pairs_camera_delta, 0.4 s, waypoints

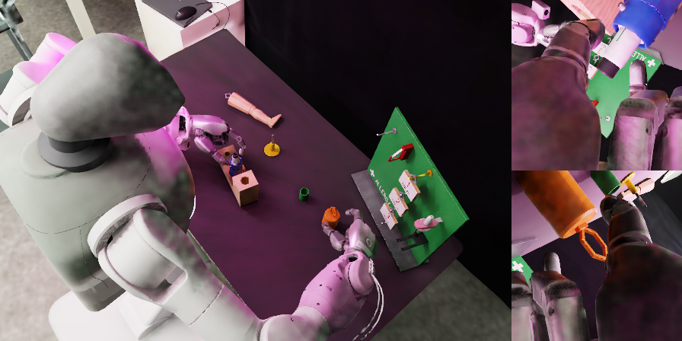R 229 145 1175, -32 -18 93, -89 40 -23, 63, tips -57 -60 202, -53 -135 201, -26 -78 97, -6 -81 91, 13 -87 80. L -65 -38 1227, 50 79 35, 70 -61 37, 37, tips -52 75 194, -53 124 195, -28 80 95, -8 83 91, 11 89 81. Camera 1156, 0 -51 -86

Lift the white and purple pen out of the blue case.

R: position x=+4 y=+2 z=-12 rotation rx=-0.1 ry=-0.1 rz=+0.0 grip=+3 thumb thumb_x=+0 thumb_y=+0 thumb_z=+0 index index_x=+0 index_y=+0 index_z=+0 | L: position x=+0 y=+2 z=+1 rotation rx=+0.1 ry=+0.0 rz=-0.1 grip=-37 thumb thumb_x=+5 thumb_y=+11 thumb_z=-4 index index_x=+5 index_y=-12 index_z=-3 middle middle_x=+0 middle_y=+0 middle_z=+0
